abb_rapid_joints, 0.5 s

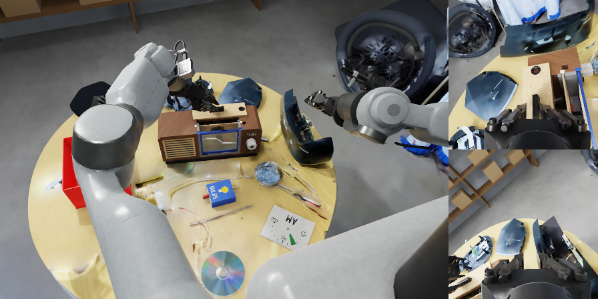R joints -13 21 -28 127 123 13 66, 543 -251 256, 78 -3 -62, -41 -78 -47, 23. L joints 156 80 -104 -33 -40 -10 57, 698 -25 168, 12 -62 -78, -93 21 -31, 24. Camera -6 195 891, 58 -20 -79, -33 -94 0
T_ROB_R: MoveAbsJ [-13.4,21.0,-28.5,126.7,122.5,13.4,65.6], vmax, fine, tool0;
T_ROB_R: g_MoveTo 23.3;
T_ROB_L: MoveAbsJ [156.5,79.8,-104.2,-32.5,-39.7,-10.5,57.2], vmax, fine, tool0;
T_ROB_L: g_MoveTo 23.8;

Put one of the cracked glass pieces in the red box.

T_ROB_R: g_MoveTo 24.4;
T_ROB_L: MoveAbsJ [153.5,77.3,-104.5,-37.6,-40.0,-7.5,57.4], vmax, fine, tool0;
T_ROB_L: g_MoveTo 17.6;
